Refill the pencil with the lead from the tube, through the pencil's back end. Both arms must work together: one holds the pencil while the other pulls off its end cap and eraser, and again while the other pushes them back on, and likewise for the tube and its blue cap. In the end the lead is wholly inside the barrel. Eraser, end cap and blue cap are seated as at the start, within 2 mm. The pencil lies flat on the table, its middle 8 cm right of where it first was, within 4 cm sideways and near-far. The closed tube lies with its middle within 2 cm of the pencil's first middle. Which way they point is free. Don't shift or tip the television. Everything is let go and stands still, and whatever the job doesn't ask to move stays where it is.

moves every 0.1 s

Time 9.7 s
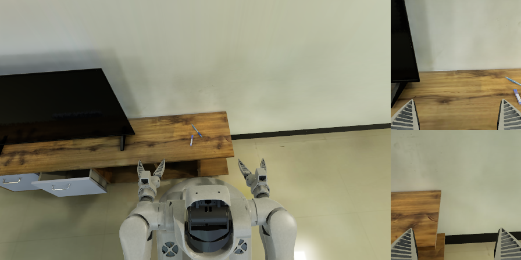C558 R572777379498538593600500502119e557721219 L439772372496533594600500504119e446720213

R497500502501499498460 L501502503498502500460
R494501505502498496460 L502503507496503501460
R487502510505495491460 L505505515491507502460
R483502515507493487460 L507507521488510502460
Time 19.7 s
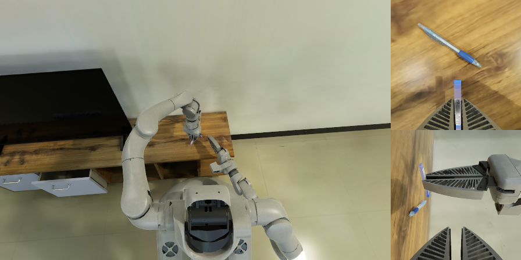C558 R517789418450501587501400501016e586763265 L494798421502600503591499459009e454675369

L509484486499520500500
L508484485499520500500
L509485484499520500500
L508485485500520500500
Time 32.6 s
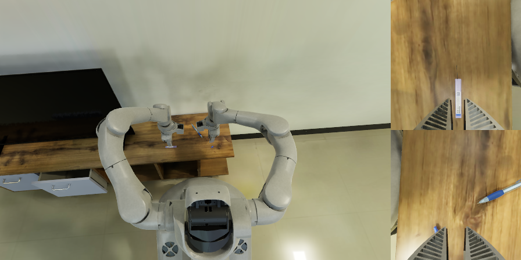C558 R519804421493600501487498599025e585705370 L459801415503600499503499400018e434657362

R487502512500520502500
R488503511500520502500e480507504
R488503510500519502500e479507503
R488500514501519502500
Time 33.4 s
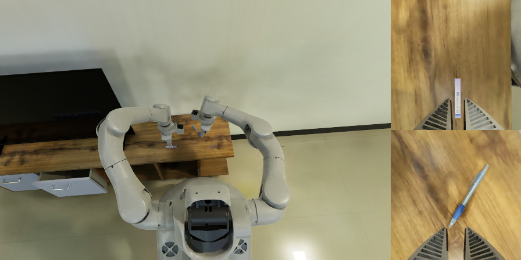C558 R508804432488599508544499590025e566712371 L458801415503600499503499400018e434657362

R489499514501519502500
R490495519502519502500
R490496518502520501500
R489496517502519501500
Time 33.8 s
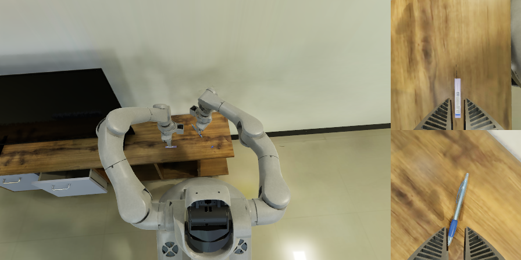C558 R503804438488598513568499574025e556709371 L458801415503600499503499400018e434657362

R489496514501516502500
R491499508500512502500
R493503504500509501500
R493504503500507501500
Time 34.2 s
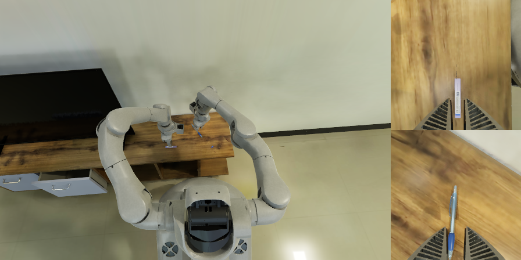C558 R500804443489598515579499561025e547709369 L458801415503600499503499400018e434657362

R493505503500506501500
R493503504501505501500e491497498
R494502503500503501500e497496500
R500500507
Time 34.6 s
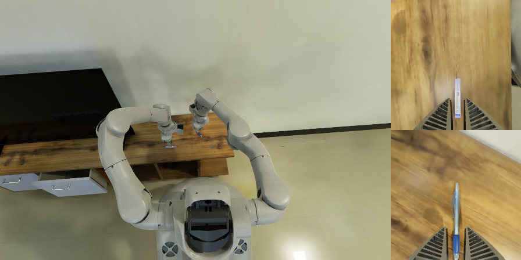C558 R499807442489598514582501557025e544709368 L458801415503600499503499400018e434657362

R496495510503502501500
R498500506
R500502502
hold
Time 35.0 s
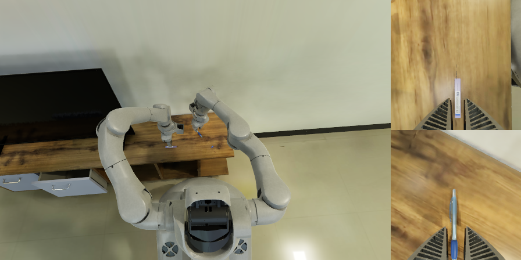C558 R499806444489598517583500556025e544709368 L458801415503600499503499400018e434657362

R498500501e495499499
R498500501e494499498
R500503497
hold
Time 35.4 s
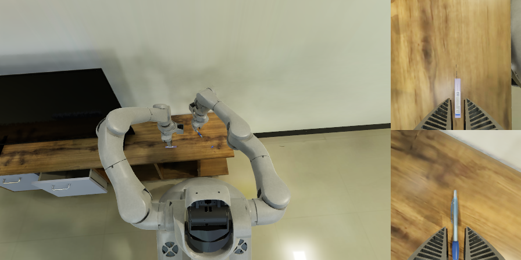C558 R498806444488598516583501556025e543709368 L458801415503600499503499400018e434657362

hold
hold
hold
hold
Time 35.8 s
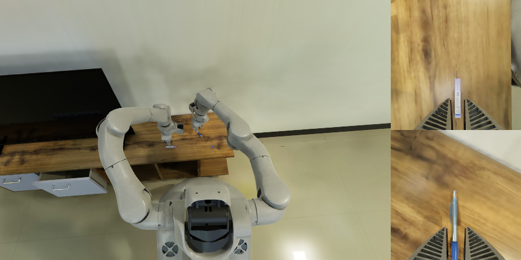C558 R498806444488598517583500555025e543709368 L458801415503600499503499400018e434657362

hold
R500504499500500500495
R500507499500500500495
R499507499500500500494e497502498
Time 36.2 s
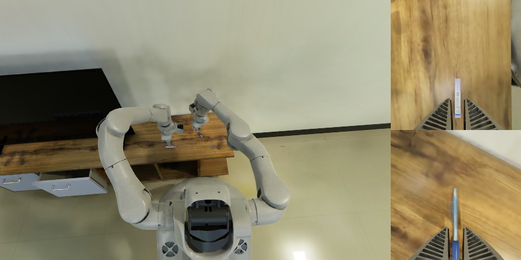C558 R498808444489598517583500555019e543710368 L458801415503600499503499400018e434657362

R499504501
R497505499
R498505500
R499506501
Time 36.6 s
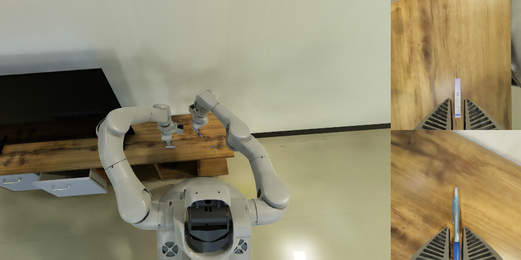C558 R498810443488598516583501555018e542711367 L458801415503600499503499400018e434657362

R500504501
R501503501
R500502501
R499501501
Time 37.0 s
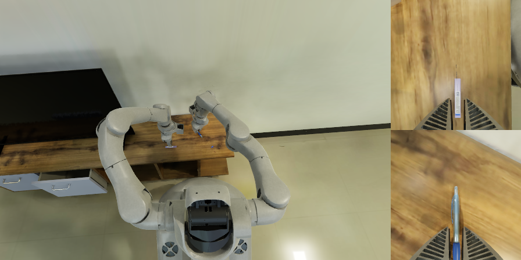C558 R498811443489598516583500555018e542712367 L458801415503600499503499400018e434657362

R499501502
R499500502
Re503496502
Re503496502
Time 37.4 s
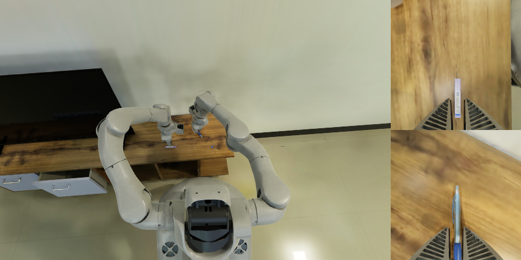C558 R498812443489598516583501556017e543712367 L458801415503600499503499400018e434657362

R500497503
R500498502
R499498502
hold
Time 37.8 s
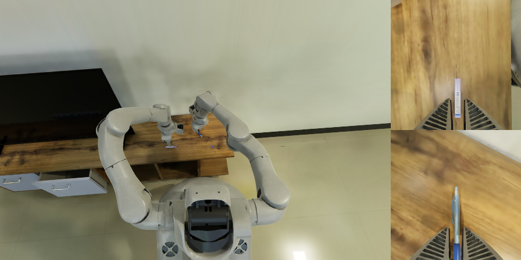C558 R498811443488598516583501555017e543712367 L458801415503600499503499400018e434657362

hold
hold
R500500501
hold
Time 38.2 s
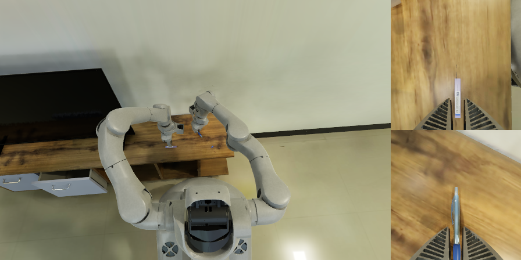C558 R498811443488598516583501555017e543711367 L458801415503600499503499400018e434657362

hold
hold
hold
R501501500
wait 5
R500502500
R499502499
hold
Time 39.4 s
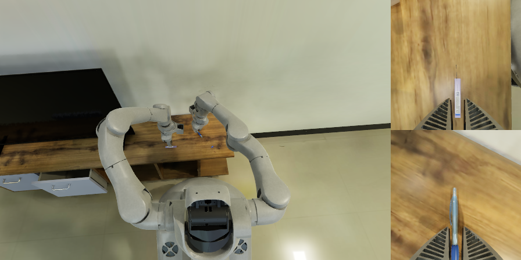C558 R498811444489598517583500555017e543711367 L458801415503600499503499400018e434657362

R499502498
R498501498
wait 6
R499500499
R499500499499500500495
R499500499499500500495
